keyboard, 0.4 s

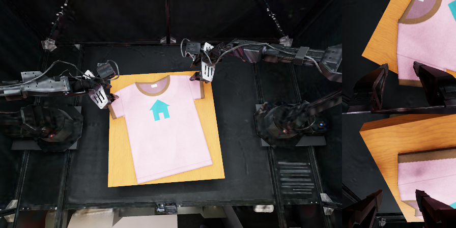R 94 716 403, -53 85 7, -11 1 -99, 46. L -226 718 316, 44 85 30, 56 0 -83, 47. Camera 840, 1 95 30, 100 -1 0

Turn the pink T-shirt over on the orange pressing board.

R> f11 s1 x1 L> d1 f10 x1
